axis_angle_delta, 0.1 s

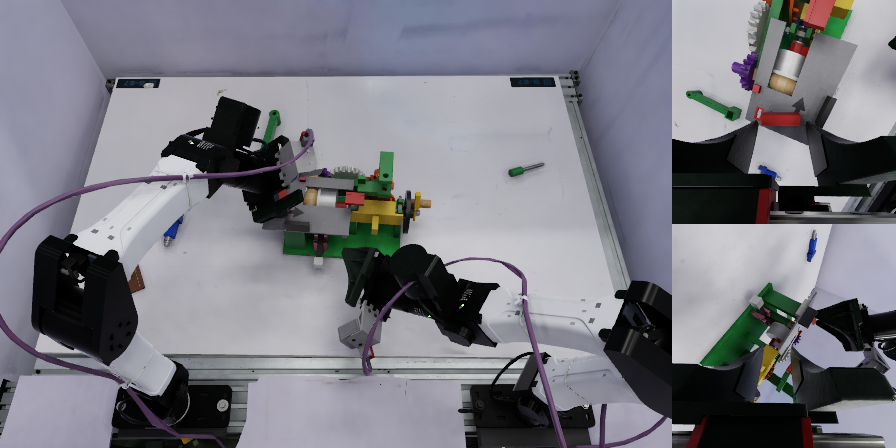R 225 -5 129, 40 76 -50, 11 51 86, 39. L 347 123 159, 28 -55 -79, -95 -24 -17, 70. Camera -155 3 955, 48 2 -88, 0 -100 -2

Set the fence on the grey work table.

right position: 0.0 0.0 0.0; gripper: 4.0
left position: 0.3 -0.3 -0.6; rotation: -0.20 -0.84 -0.50 0.6; gripper: 7.0
